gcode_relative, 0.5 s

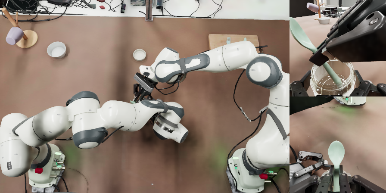R 299 63 94, -53 51 -68, 70 72 0, 12. L 310 50 46, 64 67 -37, 72 -70 -1, 83. Camera -175 9 1277, 39 1 -92, 2 -100 0

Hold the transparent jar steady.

T1 G91 G1 X1.0 Y-0.8 Z-4.2 A0.0 B0.0 C0.0 S0.1
T2 G91 G1 X-0.4 Y-0.2 Z0.0 A0.0 B0.1 C-0.1 S42.8
